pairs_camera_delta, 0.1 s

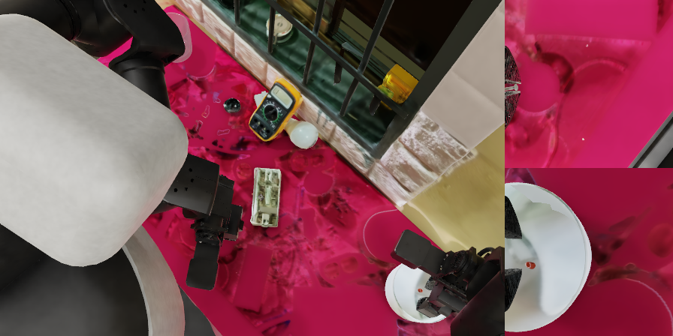R 338 248 856, 0 35 94, 52 -80 30, 28. L -62 142 928, -1 35 94, -98 -17 6, 5. Camera 939, 0 -35 -94

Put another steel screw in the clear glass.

R: position x=+2 y=-12 z=-28 rotation rx=+0.3 ry=+0.2 rz=-0.1 grip=+1 | L: position x=+0 y=-26 z=-27 rotation rx=+0.0 ry=+0.4 rz=-0.2 grip=-5
